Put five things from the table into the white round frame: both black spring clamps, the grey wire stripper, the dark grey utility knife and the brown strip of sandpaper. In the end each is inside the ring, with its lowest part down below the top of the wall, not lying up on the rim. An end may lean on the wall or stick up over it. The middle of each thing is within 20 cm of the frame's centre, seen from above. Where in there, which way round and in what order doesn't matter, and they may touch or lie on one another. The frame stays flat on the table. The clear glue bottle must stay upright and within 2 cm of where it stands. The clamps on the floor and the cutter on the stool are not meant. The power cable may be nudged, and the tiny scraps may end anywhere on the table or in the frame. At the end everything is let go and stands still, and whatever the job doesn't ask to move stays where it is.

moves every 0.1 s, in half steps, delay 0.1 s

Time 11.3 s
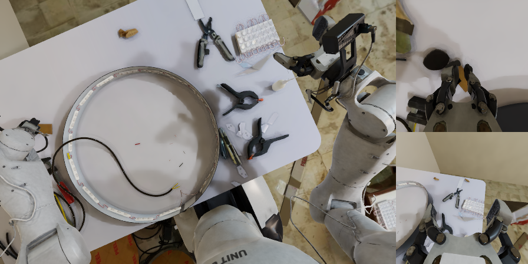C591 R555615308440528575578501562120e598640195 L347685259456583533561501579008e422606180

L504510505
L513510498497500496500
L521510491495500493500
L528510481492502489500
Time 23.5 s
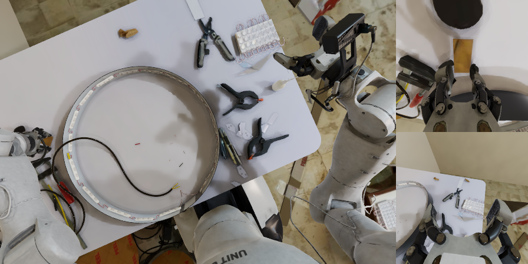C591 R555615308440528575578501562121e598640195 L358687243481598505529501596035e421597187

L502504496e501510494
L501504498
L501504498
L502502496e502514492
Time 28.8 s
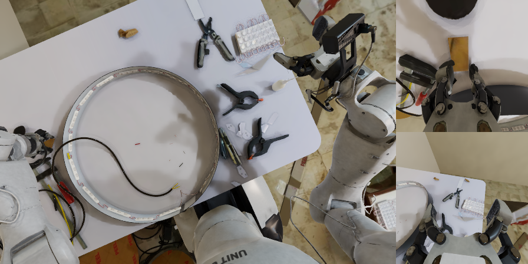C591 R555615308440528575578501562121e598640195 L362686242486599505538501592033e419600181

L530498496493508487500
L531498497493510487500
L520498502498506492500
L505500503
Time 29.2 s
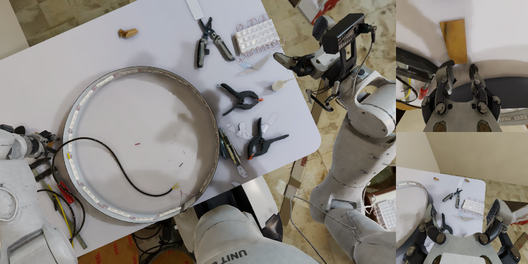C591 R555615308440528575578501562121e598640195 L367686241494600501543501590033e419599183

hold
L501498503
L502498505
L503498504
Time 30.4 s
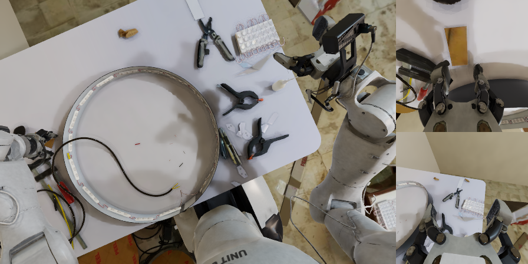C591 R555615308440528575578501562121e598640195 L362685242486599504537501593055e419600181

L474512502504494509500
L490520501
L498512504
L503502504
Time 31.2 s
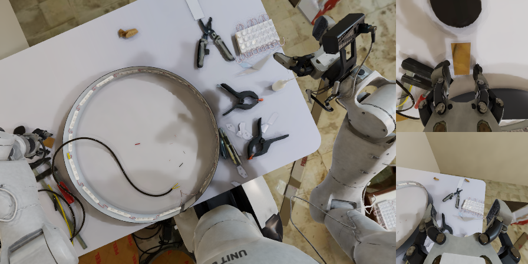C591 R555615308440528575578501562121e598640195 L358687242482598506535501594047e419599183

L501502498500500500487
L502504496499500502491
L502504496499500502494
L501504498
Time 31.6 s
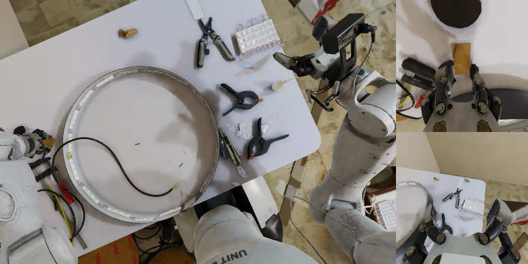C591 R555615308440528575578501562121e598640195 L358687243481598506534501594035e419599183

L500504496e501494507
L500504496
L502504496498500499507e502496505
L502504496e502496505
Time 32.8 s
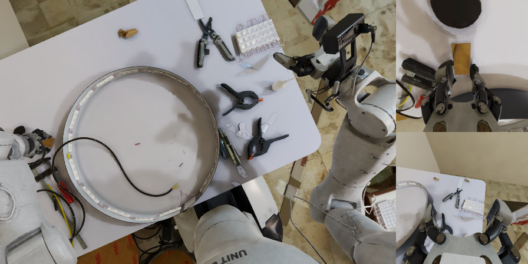C591 R555615308440528575578501562121e598640195 L358687243482598506534501594035e419598184

L502504496
L501504498
L501502498
L502502496
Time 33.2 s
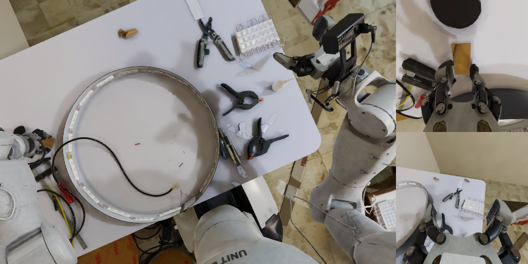C591 R555615308440528575578501562121e598640195 L358687243482598506534501594035e419598184

L501504498
L501504498
L502502496
L502502496
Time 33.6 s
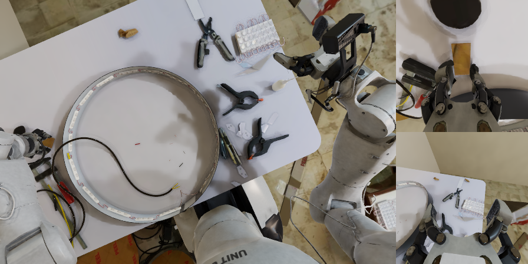C591 R555615308440528575578501562121e598640195 L358687243482598506534501594035e419598184

L501504498
L501504498
L502502496
L502502496
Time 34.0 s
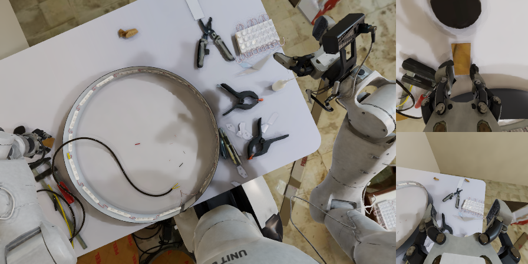C591 R555615308440528575578501562121e598640195 L358687243482598506534501594035e419598184

L502504496
L502504496
L502502496
L506504497
L509504496497502496500
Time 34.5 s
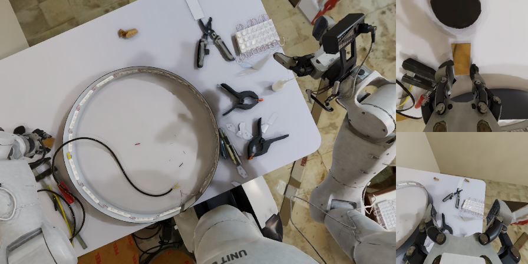C591 R555615308440528575578501562121e598640195 L358687242481598506534501594035e419598184

L519504494496504491500e501498503
L529504493495506488500
L534504496495508488500e501508494
L500500500500500500500
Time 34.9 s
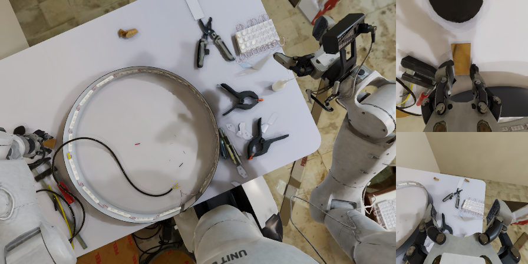C591 R555615308440528575578501562121e598640195 L361687241487599504537502593035e419597184

L500500500500500500500
hold
L507500499
L493500501
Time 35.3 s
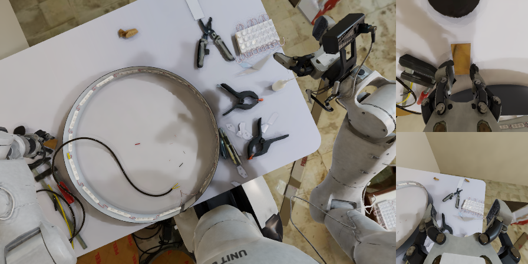C591 R555615308440528575578501562121e598640195 L361687241486599504537502593035e420596185

L493500501
hold
hold
hold
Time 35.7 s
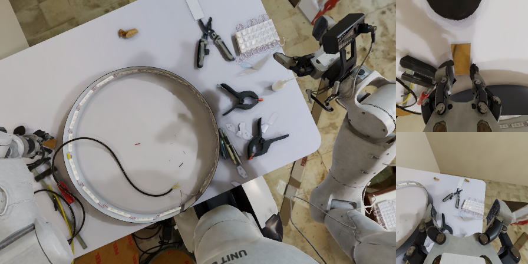C591 R555615308440528575578501562121e598640195 L360687241487599504537501593035e420594187

hold
L500498500
L503496499
L510496499499502497500
L516498500498506495500
L518498501498506495500e498512487
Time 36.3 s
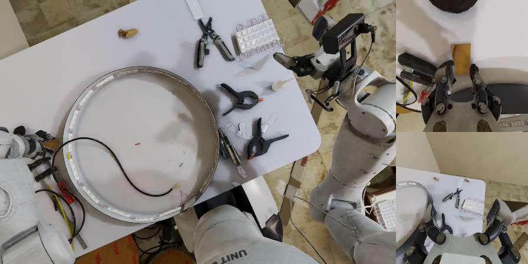C591 R555615308440528575578501562121e598640195 L362687241489599503539502592035e420596186

L527498501498506492500
L524498502498506492500
L518498501498506495500
L512496502
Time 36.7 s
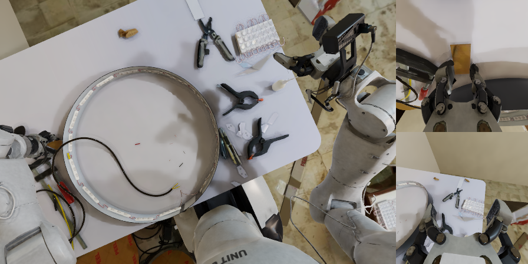C591 R555615308440528575578501562121e598640195 L367687240494600501542502591035e419598184

L504498505
hold
hold
L499496502
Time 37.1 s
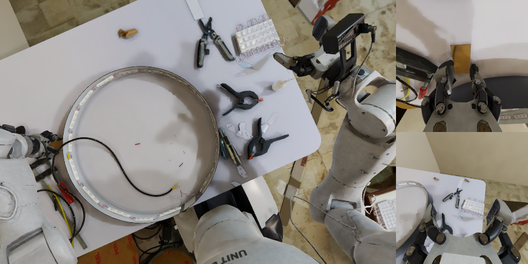C591 R555615308440528575578501562121e598640195 L368687240495600501543502590035e419598184

L499496502
Le502494505
Le501492507
L501498503e501492507
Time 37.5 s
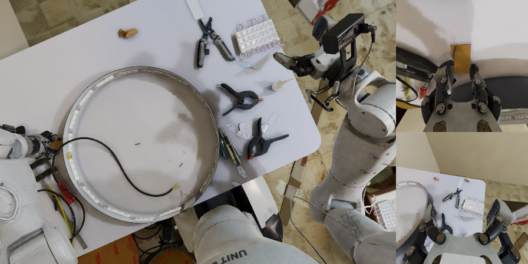C591 R555615308440528575578501562121e598640195 L368687240495600501543502590035e419599183

Le501492507
Le502492508
Le502492508
Le502492508
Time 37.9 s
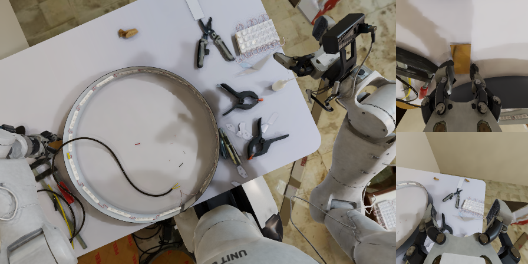C591 R555615308440528575578501562121e598640195 L367686240494600501543502590035e419599183

Le502492508
Le502492508
Le502492508
L498462504e489502483
L497424505e477500467
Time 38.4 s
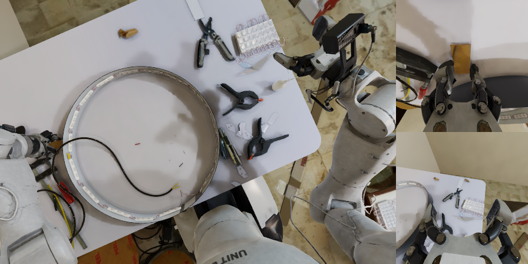C591 R555615308440528575578501562121e598640195 L368684240496600500542502591035e417598181

L500384513
L513366514502504501500
L546374520501516503500
L562390511496526507500
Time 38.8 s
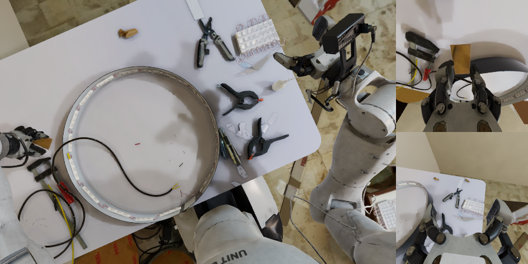C591 R555615308440528575578501562121e598640195 L373660244498600503545499590035e410593173

L600430513496534507500
L622456518499538506500
L642494520501542503500
L642514520501542503500
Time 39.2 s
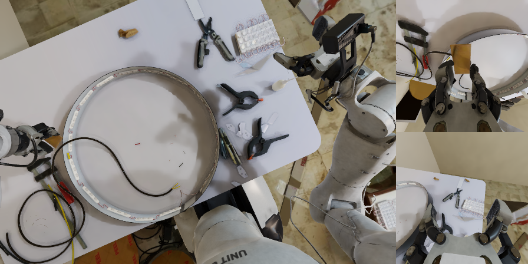C591 R555615308440528575578501562121e598640195 L397650247495600503565501576035e404584168

L630552516500538500500e512514520
L625578518500534500500e520522531
L586606510499524502500
L567624507498516499500
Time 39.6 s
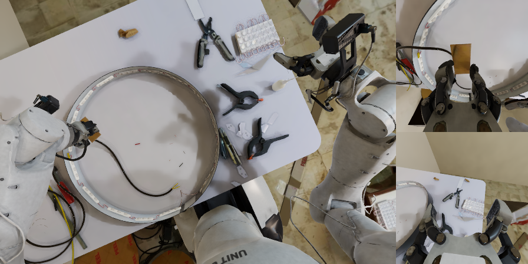C591 R555615308440528575578501562121e598640195 L418661251495600505580501560035e406587171

L533614498496506498500
L518590496
L503558499
L504540500
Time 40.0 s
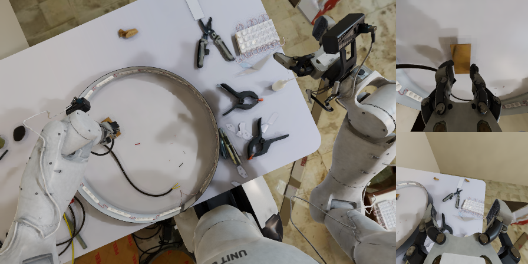C591 R555615308440528575578501562121e598640195 L424683251496600503583502556035e412597174

L501520503500500500518
L502510501500500500518
L501502503500500500512
hold
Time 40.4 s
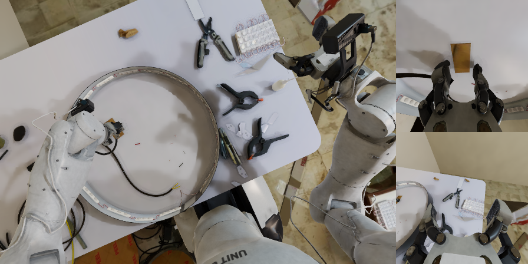C591 R555615308440528575578501562121e598640195 L424685251496600503582502557052e413598174

hold
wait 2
R501526478500488491500 L496470498
R501554457500476484500 L494440494
R508576431498460470477 L476406485
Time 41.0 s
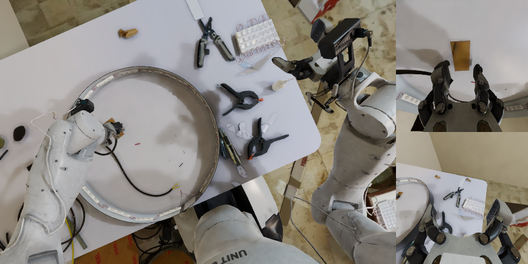C591 R555620304435531569572496569121e603638192 L424680250496600503582502557052e411595173

R507582411499448461477 L465390476
R510572405499444456485 L447388467
R509560407499442456500e625424500 L439392462
R508546409500440454500e631406519 L418410453
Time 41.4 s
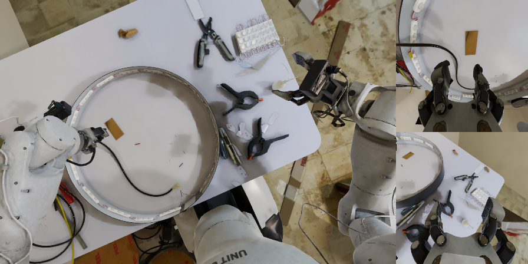C591 R555633285424550541536480591098e620628190 L416659243496600502583502556052e404585165

R506546405499438452500 L407424449e467434434
R500542407498438453500 L395462446e475448437
R500544407498438453500 L386488450
R503552406499436452500e570322588 L408520459
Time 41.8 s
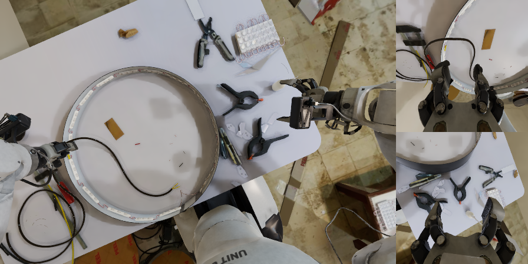C591 R555640268433573510488476596098e642603200 L396650233496600504583501555052e399576155

R504556404499436452500e531348599 L432534474
R501568405498436453500 L468526487
R499576406499436456500 L488510493
R499590406498440458500 Le498484499
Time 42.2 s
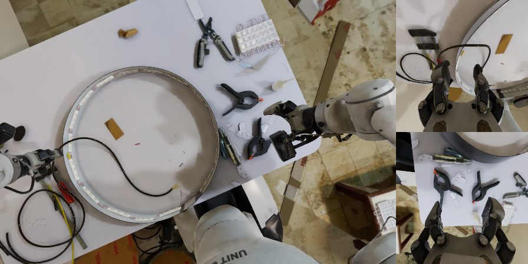C591 R555653250461591487441487580098e644577220 L388654230496600503583502556052e398576152

R499600406499446461500 Le497482501
R503594424497466476500 L492498498
R505580441497486489500
R506546469496498495500e470496529
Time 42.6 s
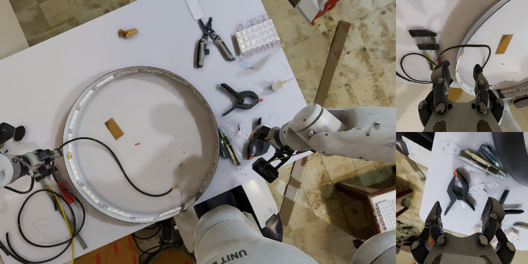C591 R554671237481596480423498564098e633567240 L388654230496600503583502556052e398575152

R506516485e484492516
R502502501
hold
hold
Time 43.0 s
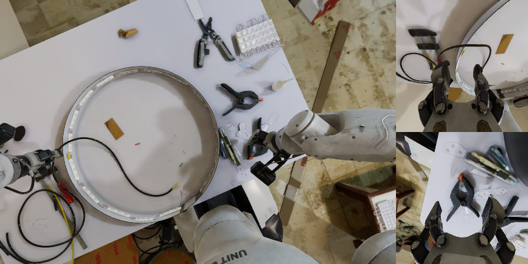C591 R555673235482596479422500563098e630566243 L388654230496600503583502556052e398574152

hold
R503524499500498500500
R504548500
R506556497
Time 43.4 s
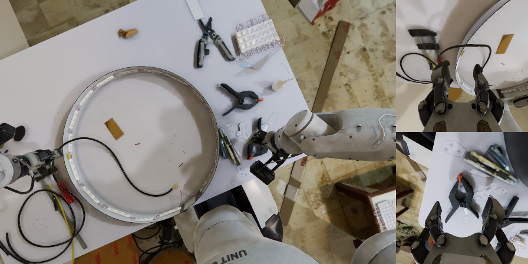C591 R555677235482596479422499563098e628567245 L388654230496600503583502556052e398574152

R505548496
R502534496
R501526498e472494521
R501514498e478490515
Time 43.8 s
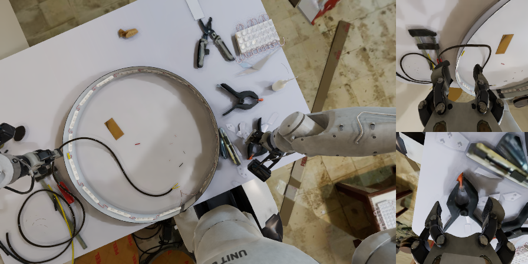C591 R555684235482596478422499563098e624569249 L388654230496600503583502556052e398574152

R504504500
R502500501500498500460
R499500502500498500460
R502500501500498500470
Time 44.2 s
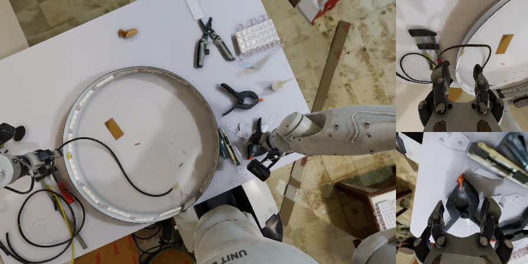C591 R555685235483596478421500562076e622568250 L388654230496600503583502556052e398574152

R500500500500500500482
R500500500500500500482
R500500500500500500482
R495470502
R490440501
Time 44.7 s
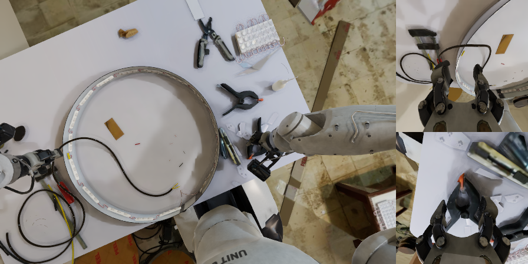C591 R556683235483596478421501562076e622566250 L388654230496600503583502556052e398574152

R466422504
R448422508
R461452509
R485482506
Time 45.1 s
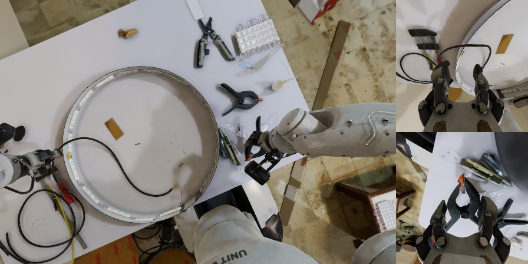C591 R549670236482596478422500562076e622562249 L388654230496600503583502556052e398574152

hold
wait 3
R467480502500508500490
R434458505500514500490
R391448512504518502490
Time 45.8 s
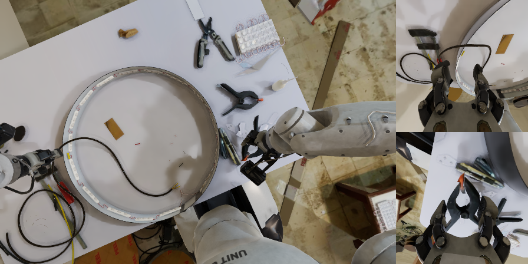C591 R543666236482596478426501567076e616559252 L388654230496600503583502556052e398574152

R370450514504524502490
R358462514502528501490
R356472510502532501490
R355488508502532501490
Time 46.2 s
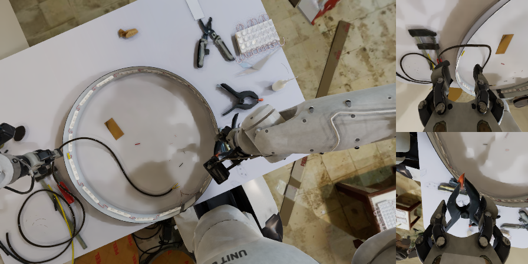C591 R516658238477596484442500582076e595555259 L388654230496600503583502556052e398574152

R352496504500530500490
R358520502500528500490
R363536501502524501490
R406570492500516500490
